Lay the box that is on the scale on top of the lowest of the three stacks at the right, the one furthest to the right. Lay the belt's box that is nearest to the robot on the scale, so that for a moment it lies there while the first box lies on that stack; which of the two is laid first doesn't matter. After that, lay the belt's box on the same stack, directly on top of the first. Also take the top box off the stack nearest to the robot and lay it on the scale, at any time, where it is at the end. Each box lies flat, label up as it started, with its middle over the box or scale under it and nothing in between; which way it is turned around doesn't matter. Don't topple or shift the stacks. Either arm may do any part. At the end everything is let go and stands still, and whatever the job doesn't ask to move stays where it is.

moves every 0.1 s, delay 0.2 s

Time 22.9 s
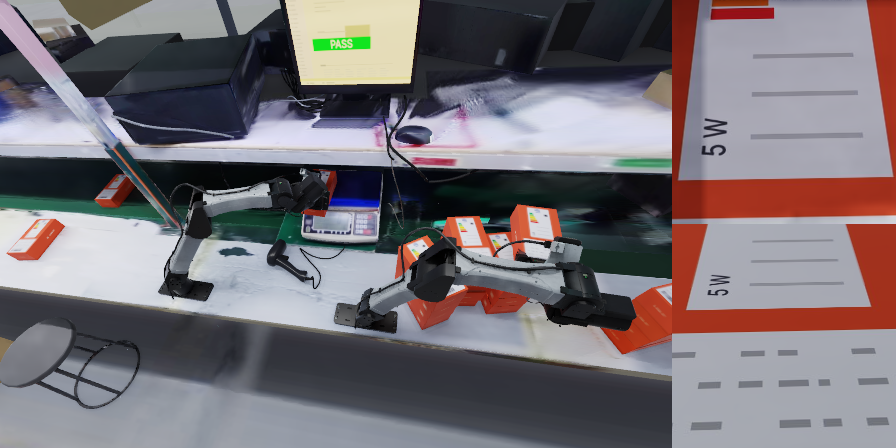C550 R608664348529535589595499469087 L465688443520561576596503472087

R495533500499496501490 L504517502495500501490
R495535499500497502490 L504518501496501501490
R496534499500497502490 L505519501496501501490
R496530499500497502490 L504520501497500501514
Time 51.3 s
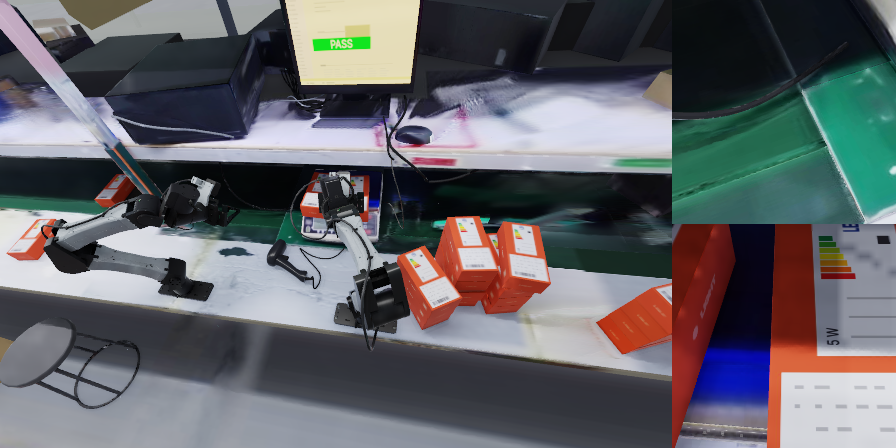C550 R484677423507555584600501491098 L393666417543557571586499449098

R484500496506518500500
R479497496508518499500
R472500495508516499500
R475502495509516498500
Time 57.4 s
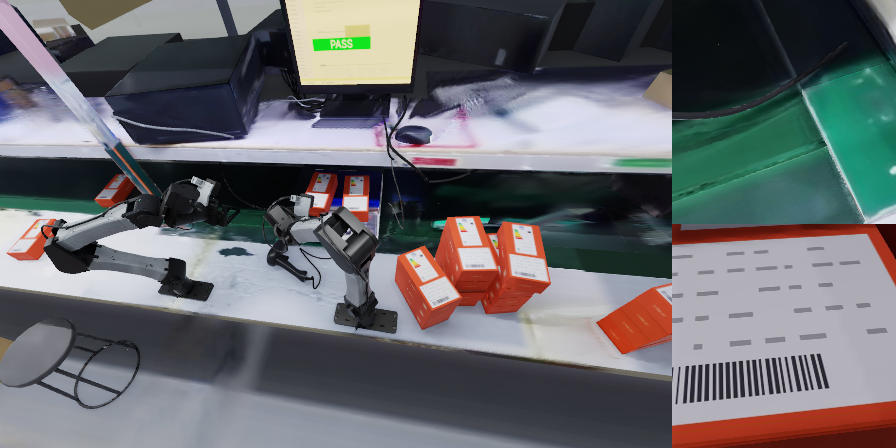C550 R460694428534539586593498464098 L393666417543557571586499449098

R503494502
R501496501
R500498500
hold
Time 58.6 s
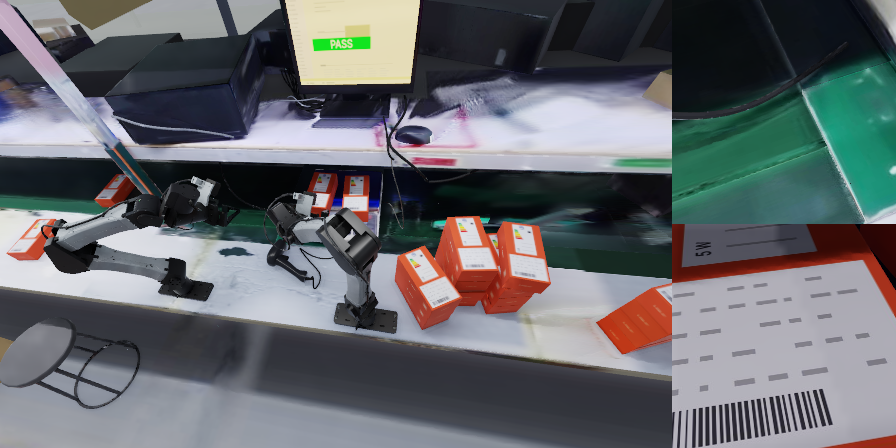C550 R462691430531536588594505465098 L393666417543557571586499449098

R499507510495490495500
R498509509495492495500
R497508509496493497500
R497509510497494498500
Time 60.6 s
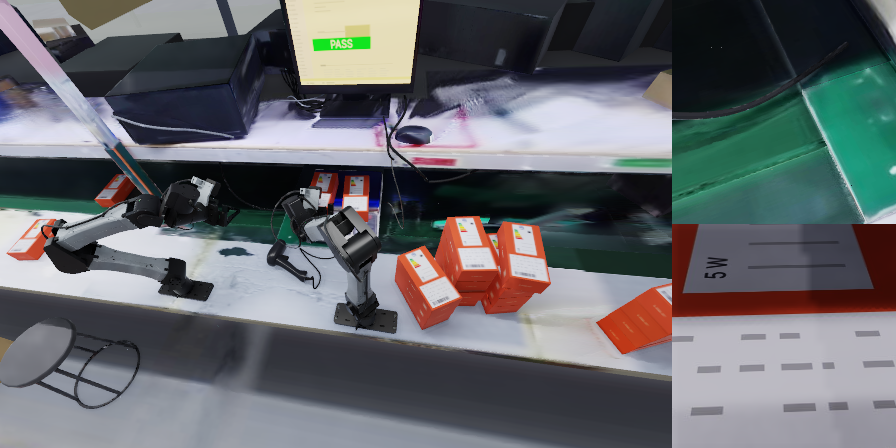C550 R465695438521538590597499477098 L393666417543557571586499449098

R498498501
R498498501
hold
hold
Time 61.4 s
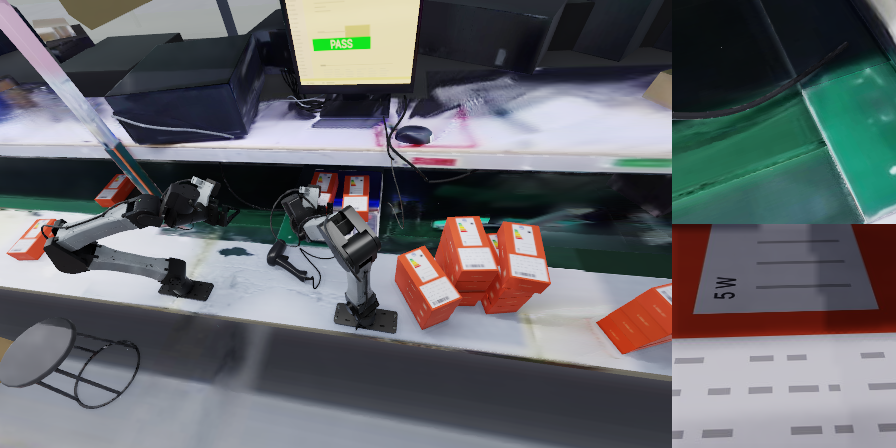C550 R464694439521538590597500477094 L393666417543557571586499449098

R500500500500500500460
R500500500500500500460
R497492497501499500460
R493484494503497500460
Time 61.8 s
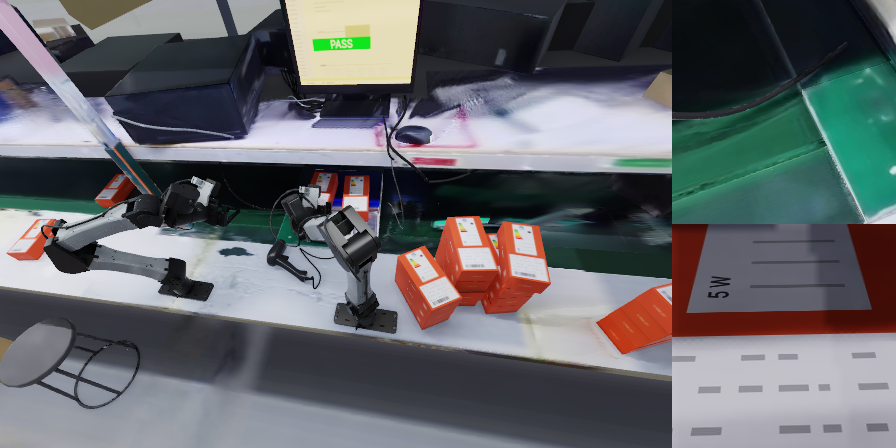C550 R464694439521538590597500478087 L393666417543557571586500449098

R490473487504495499490
R487461481505492499490
R483446472506490501490
R484435467507489503490
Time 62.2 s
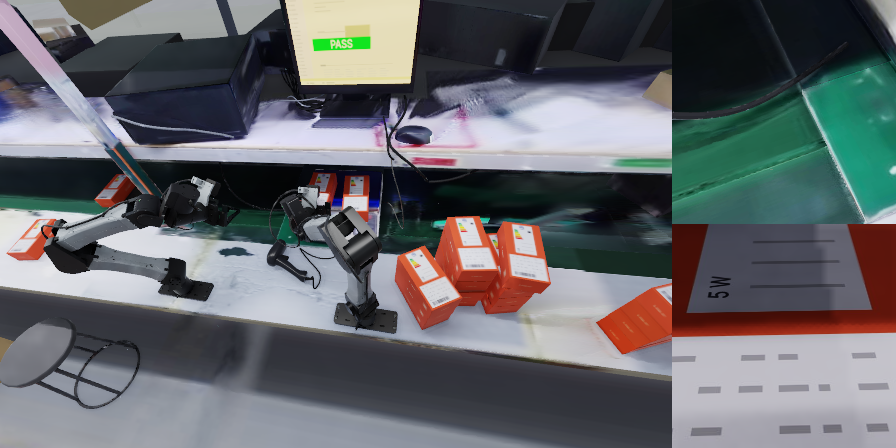C550 R461691435516539591599496484087 L393666417543557571586500449098

R487428461507489504490
R489423458508489506490
R500433459507492506490
R510445463506496506490
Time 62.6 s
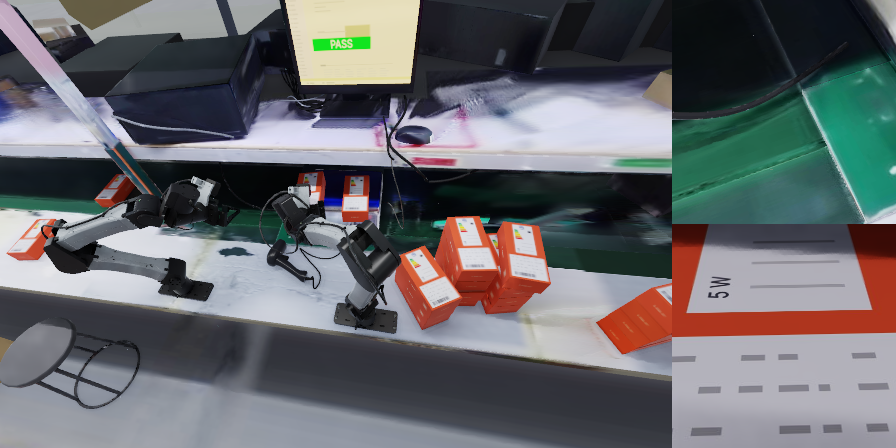C550 R456675421502540592600495500087 L393666417543557571586500449098

R517456466505498505490
R513466478505500505490
R520470479506503506490
R529474477505506506490
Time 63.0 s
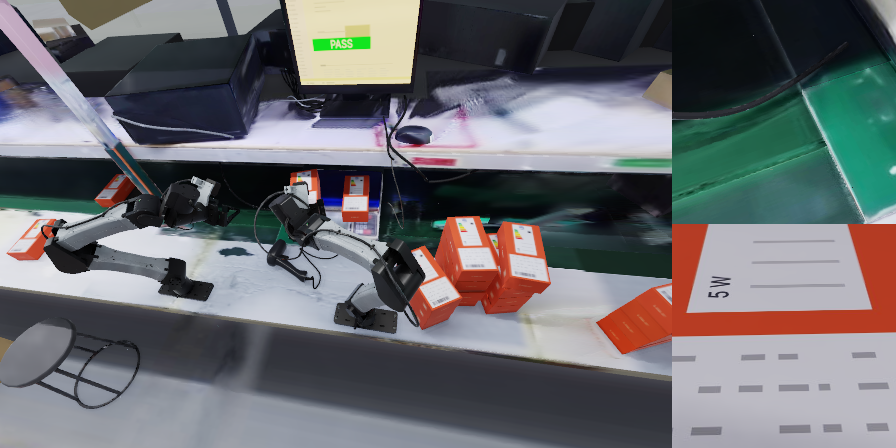C550 R458666411496540591600495507087 L393666417543557571586500449098

R537476473504507506490
R541477474504509507490
R542480476504510506490
R542481478504511506490
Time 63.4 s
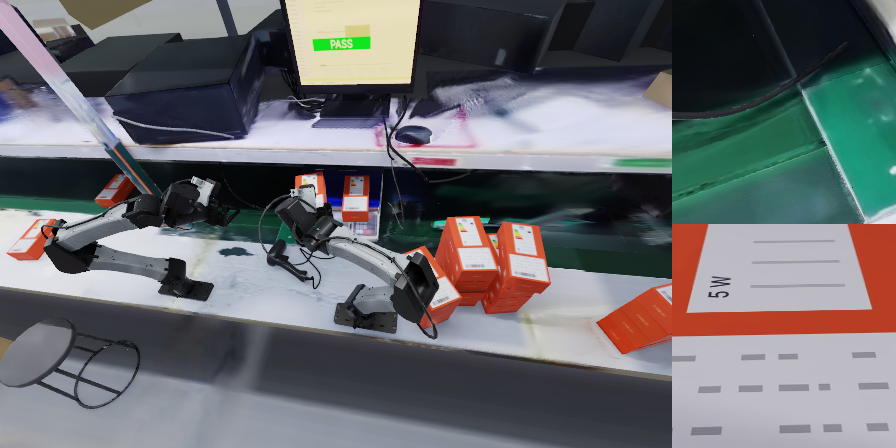C550 R468664402498544590600494505087 L393666417543557571586500449098

R543479479503512507490
R544478480502513507490
R542478482502513508490
R541477481501514508490
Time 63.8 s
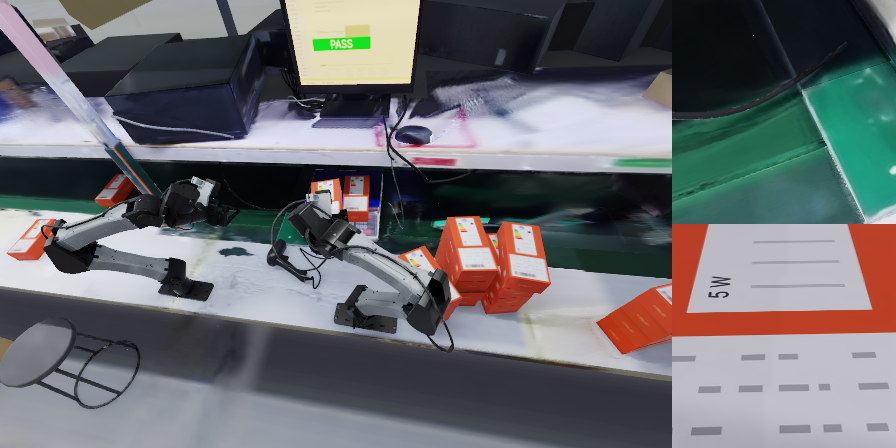C550 R479664394503548587600494500087 L393666417543557571586500449098

R542476480499514507490
R536477484499514507490
R535474484498514509490
R535474482496513508490
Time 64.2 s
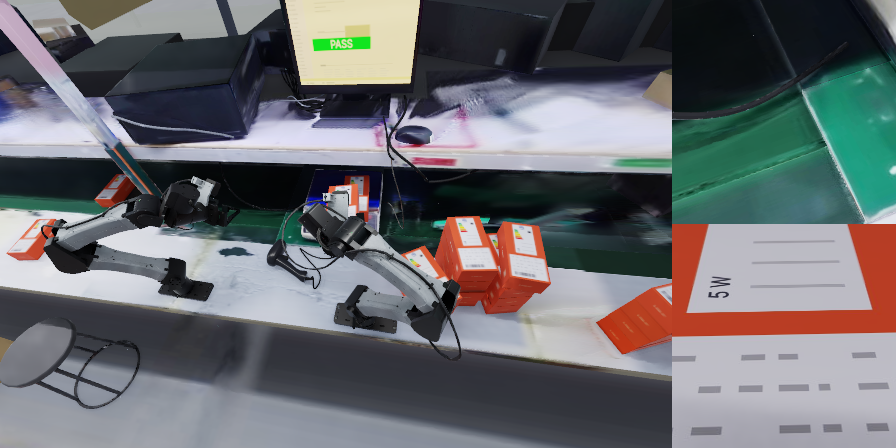C550 R490659386510555583600495492087 L393666417543557571586500449098

R531476483495512506490
R527478485495510505490
R525481487495509503490
R522484488495506500490
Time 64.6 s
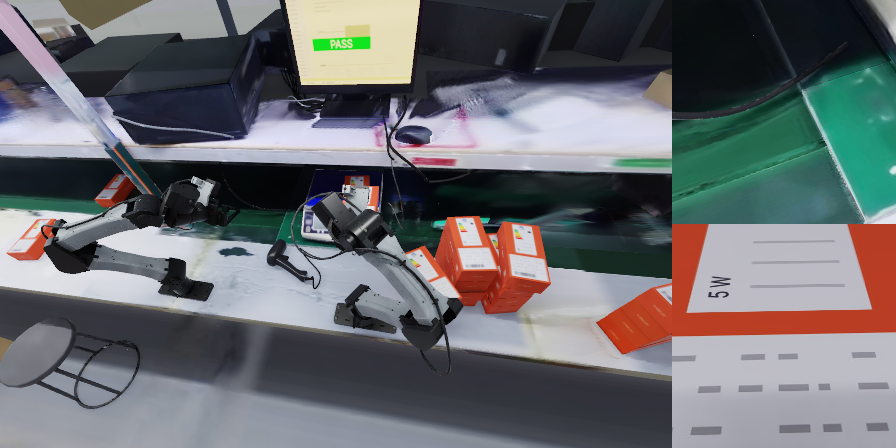C550 R501651380517562577597502477087 L393666417543557571586500449098

R517487489496502498490
R512490493497499497490
R509492495498498497490
R506491498500496497490
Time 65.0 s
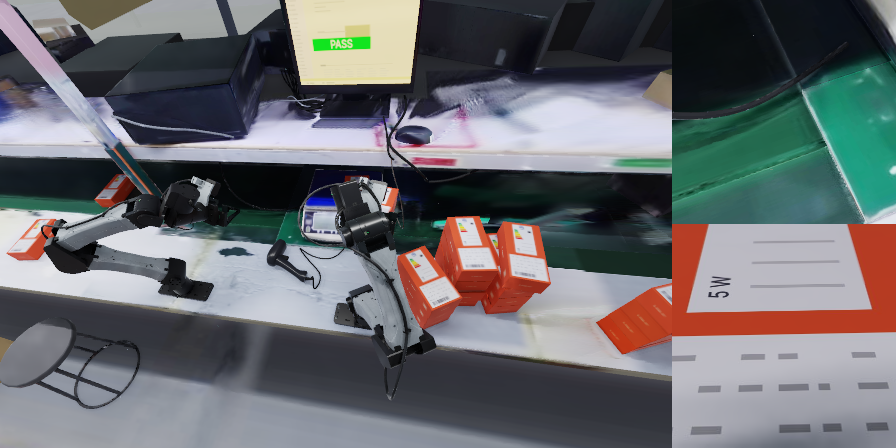C550 R510647375526566570593503463087 L393666417543557571586500449098

R504491500501495497490
R503490501502495497490
R503490503503494497490
R504490504504495497490
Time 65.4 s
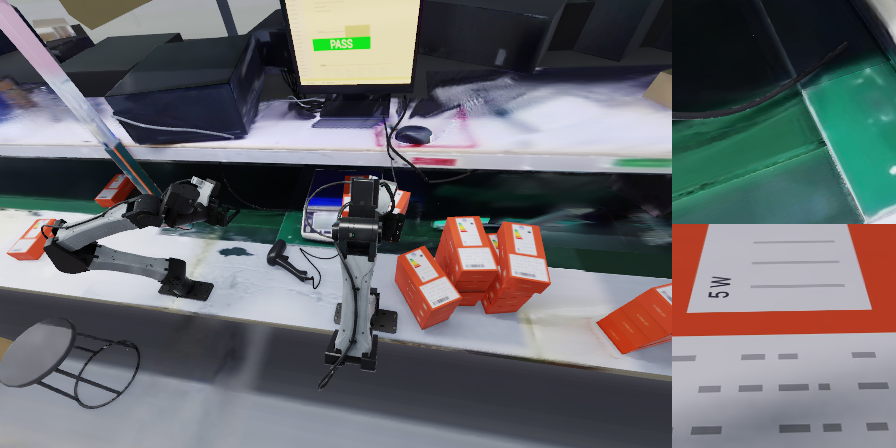C550 R515645373531568567590501457087 L393666417543557571586500449098

R504489505505494496490
R503489507506492495490
R504488507507493495490
R506489507508492494490
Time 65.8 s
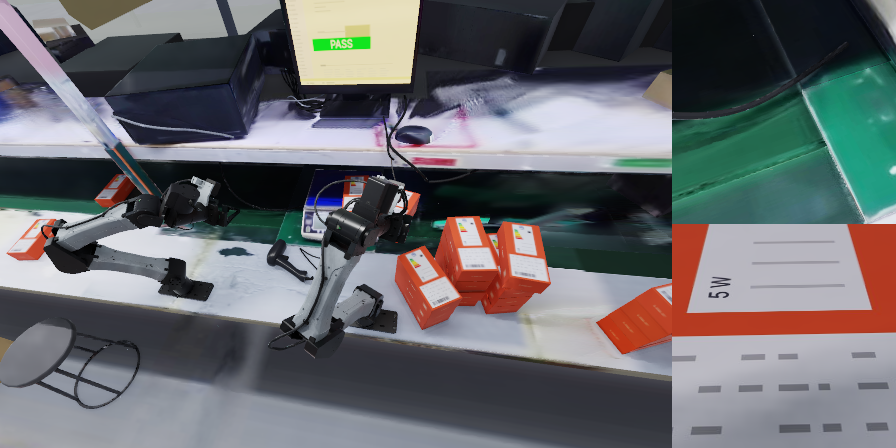C550 R520644371537566565587500451087 L393666417543557571586500449098

R509489507509493494490
R513490507510492493490
R516490509511491492490
R523492506513490491490
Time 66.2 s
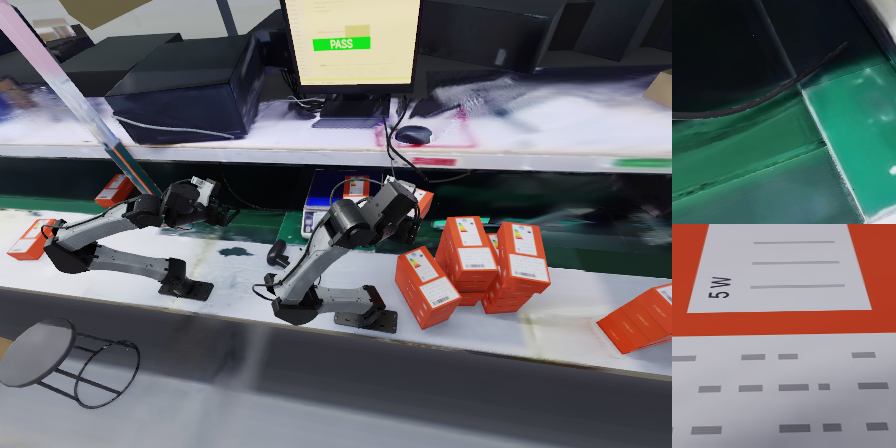C550 R527643370544561566583500445087 L393666417543557571586500449098

R528496504514489491490
R525499504513489493490
R525499503513487493490
R527497499514488492490
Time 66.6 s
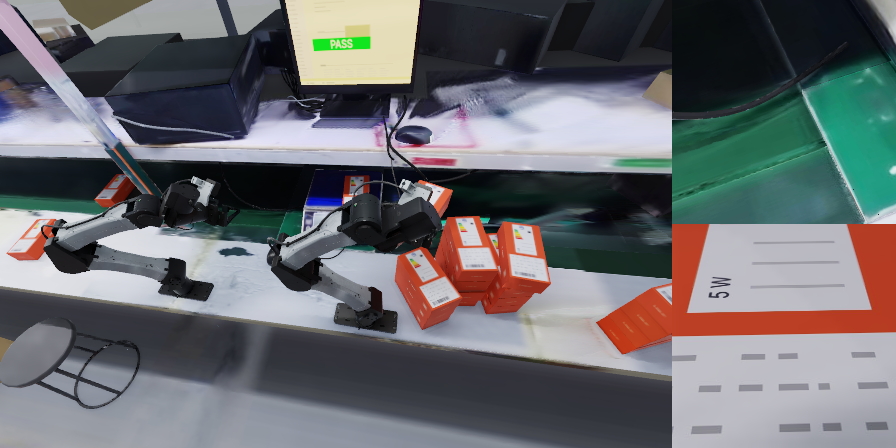C550 R537643367547554569583499444087 L393666417543557571586500449098

R532498496514489492490
R522499500513490493490
R522498500512490493490
R526496498512491493490
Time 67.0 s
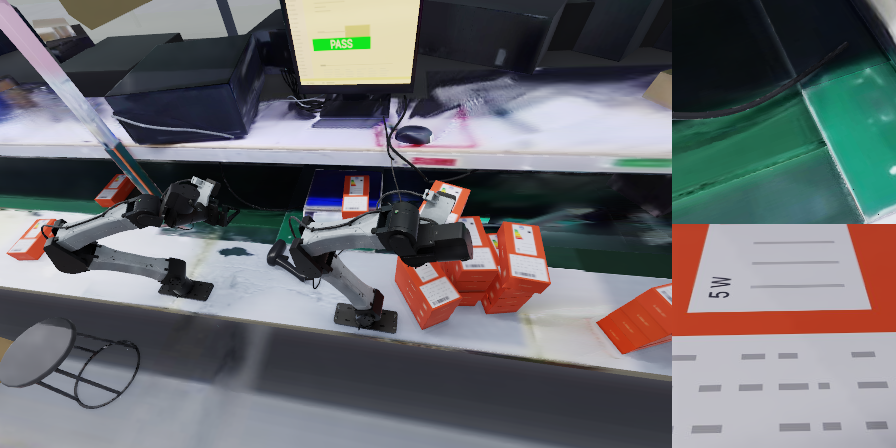C550 R549644363545548575586501449087 L393666417543557571586500449098

R532495495512491493490
R524492497511493493490
R526489498509493492490
R528484500508492491490
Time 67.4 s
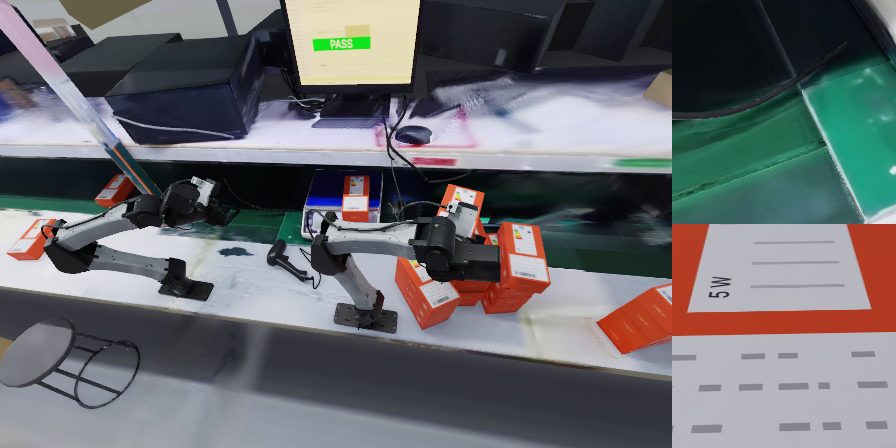C550 R560649359540544580588505454087 L393666417543557571586500449098

R535484499509491491490
R525488502509493493490
R524490502508494494490
R527487502507494493490
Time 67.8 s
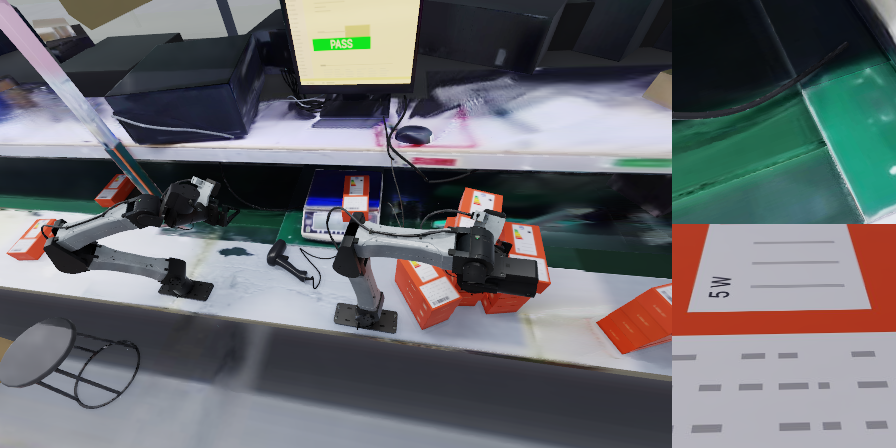C550 R572650355537542583591503458087 L393666417543557571586500449098

R536489501507494494490
R526492504508495496490
R526494504508495496490
R528492504507496495490
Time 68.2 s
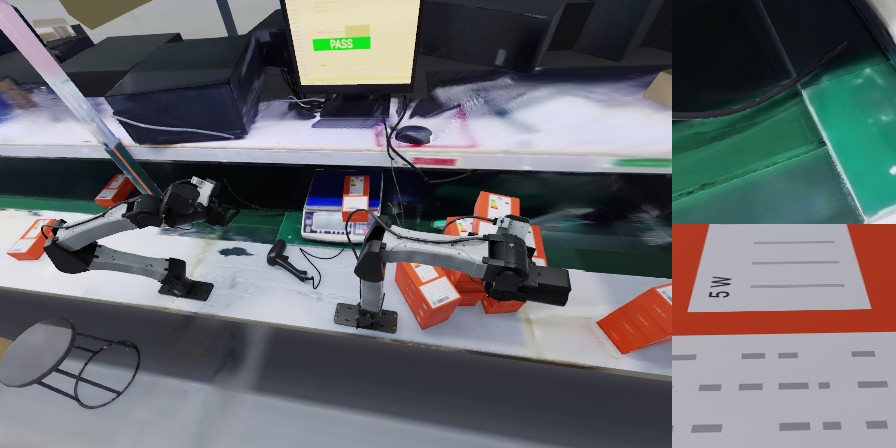C550 R582651353535542584592502461087 L393666417543557571586500449098

R535494502507496495490
R524494504508496497490
R522497504508496497490
R522496505508496496490
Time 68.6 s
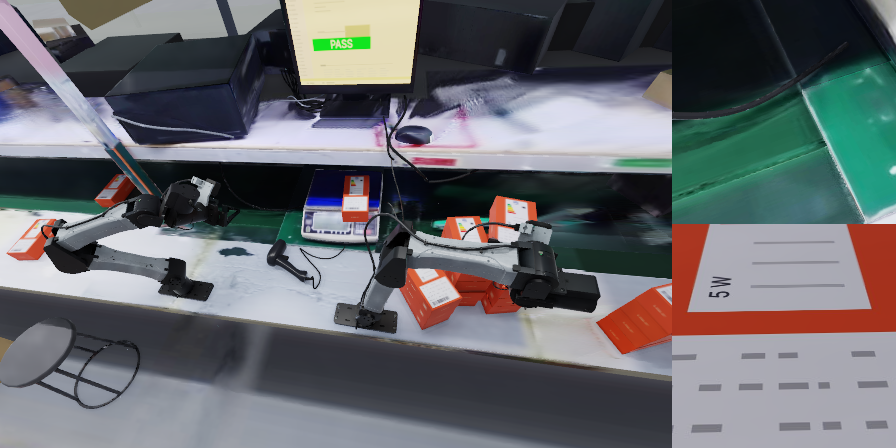C550 R593654350534542584593501462087 L393666417543557571586500449098

R522496505508496496490
R520496505508496496490
R514493506508496496490
R509492508508496496490
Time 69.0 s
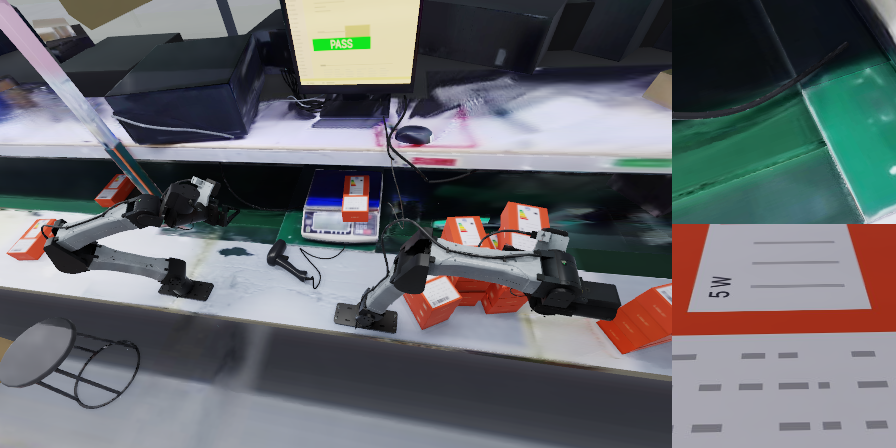C550 R602659348532542585593501464087 L393666417543557571586500449098

R505492509508495496490
R503492510508495496490
R503492510508496496490
R503492510508496496490
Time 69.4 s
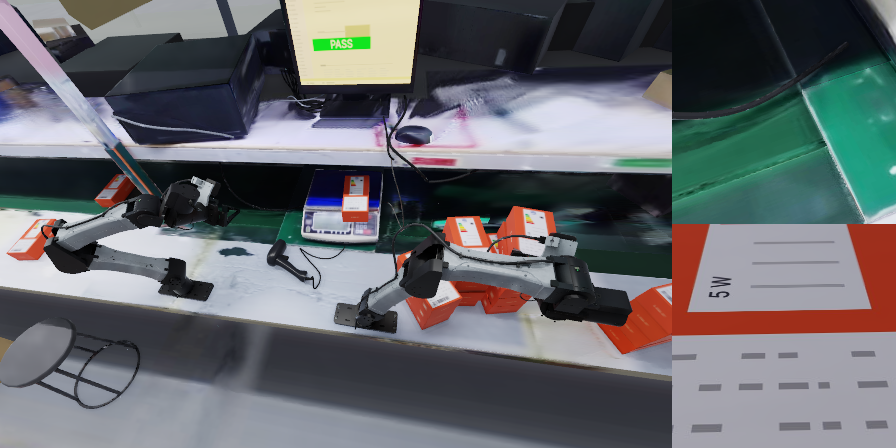C550 R605661347531542585594501466087 L393666417543557571586500449098

R502491510509496497490
R503492509509496497490
R501491509509497497490
R500487510508497497490
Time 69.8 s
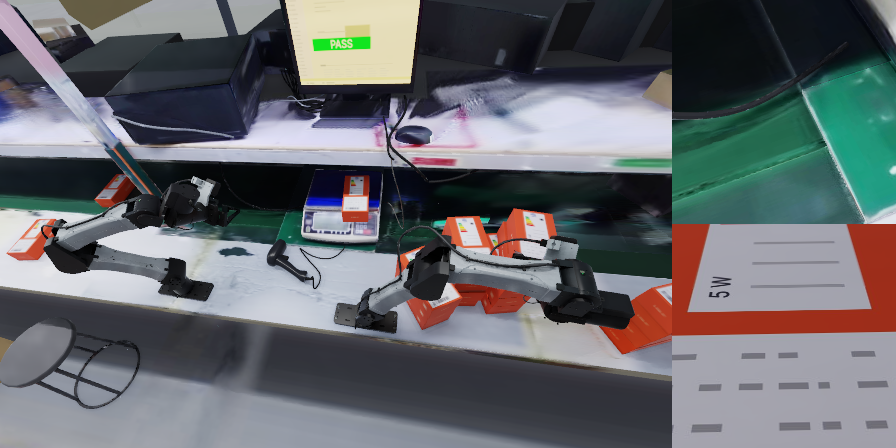C550 R606664347529542586595500468087 L393666417543557571586500449098

R499486510508498497490
R499487509508498497490
R498487509508498498490
R498487510508498498490
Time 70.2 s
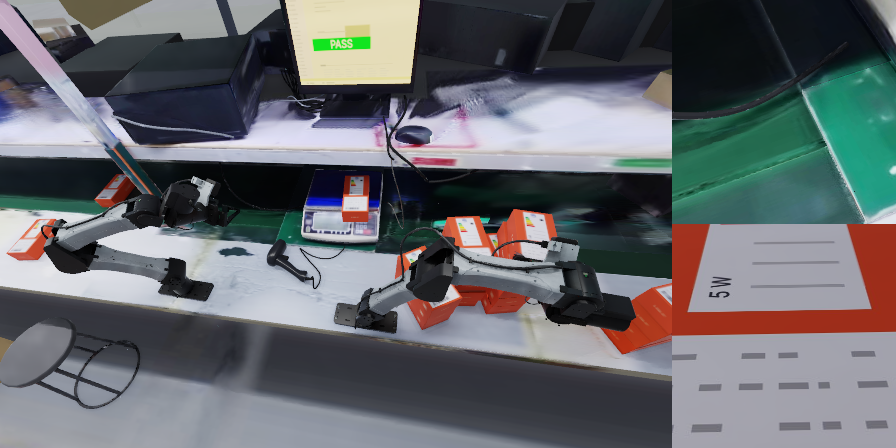C550 R606664347529541586595500468087 L393666417543557571586500449098

R499488509508498498490
R499490507507499499490
R499492504505500499490
R499495501
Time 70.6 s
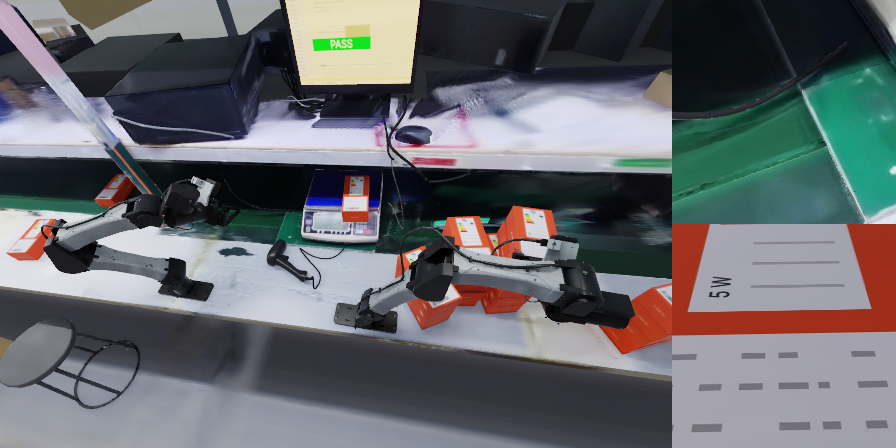C550 R606662349528537589595500470087 L393666417543557571586500449098

R499498500
hold
hold
hold
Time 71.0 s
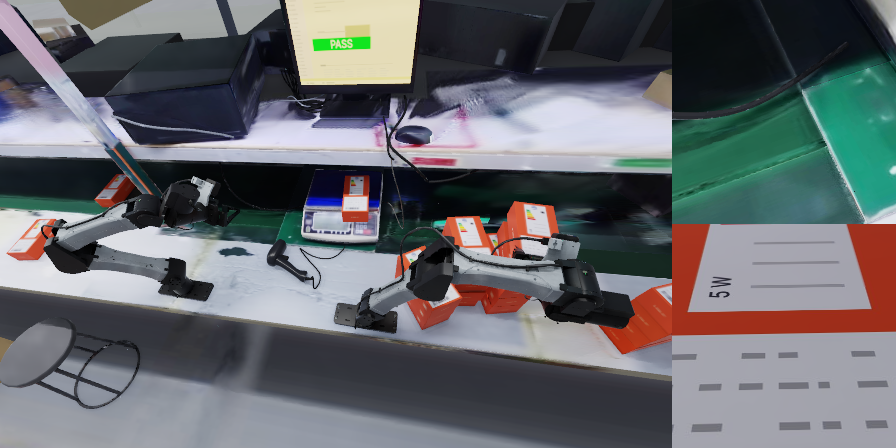C550 R606661350528534590595500470087 L393666417543557571586500449098

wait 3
R498505500
R497508500498500500490
R496509501
R495506501497500499490
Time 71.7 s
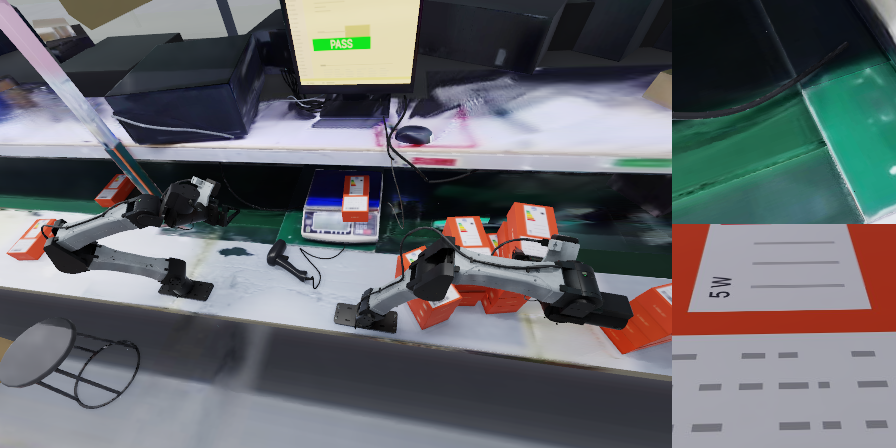C550 R606663350528534590595502470087 L393666417543557571586500449098

R494504502497500499490
R494503502497500499490
R495503501497500500490
R496503501497500501490
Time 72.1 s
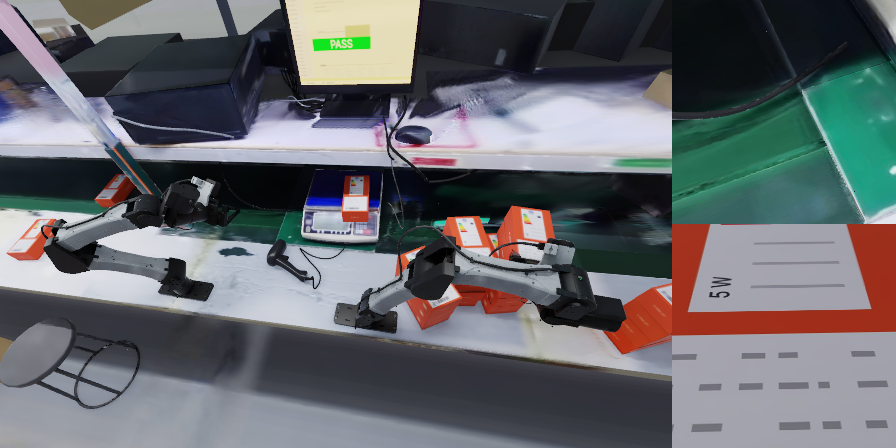C550 R606666350528534590595500470087 L393666417543557571586500449098

R497503501497500501514
R497502501497500501512
R497502501497500501510
R498504500496500501500
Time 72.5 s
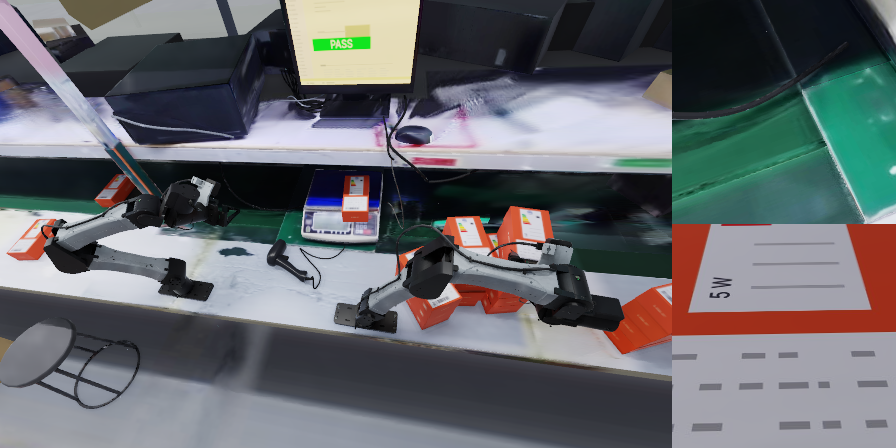C550 R605665350529533590595500470098 L393666417543557571586500449098

R499499498497500501500
R499494496499500501500
R500486496500500499500
R503480496501500497500
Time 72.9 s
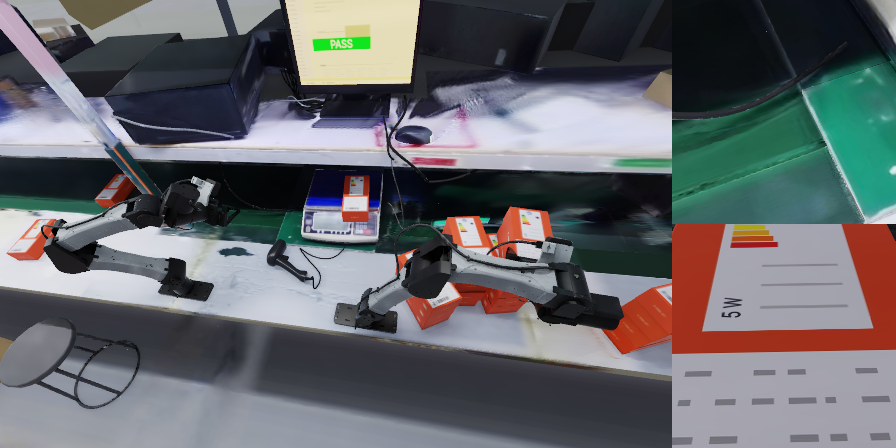C550 R604664351528533590595502470098 L393666417543557571586500449098

R505479496503500495500
R506479496504500496500
R507480496503502497500
R508479495502504498500
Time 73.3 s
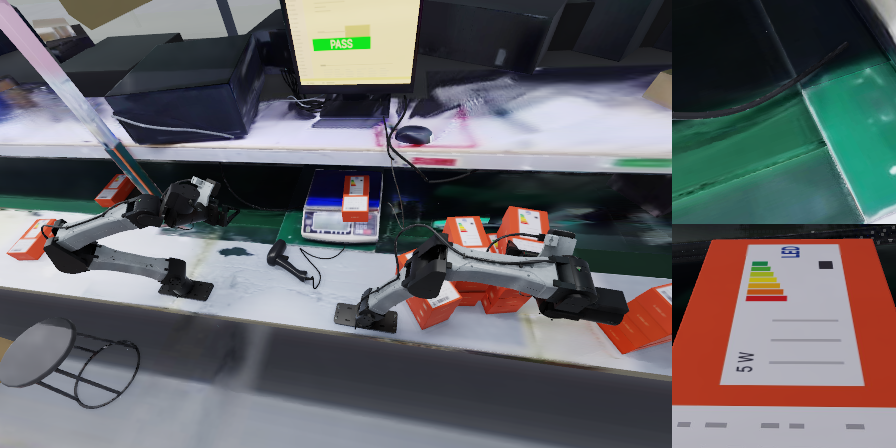C550 R603655351528530591595501470098 L393666417543557571586500449098

R507480496501506500500
R505475497501507501500
R500478498501505502500
R498486498501504503500
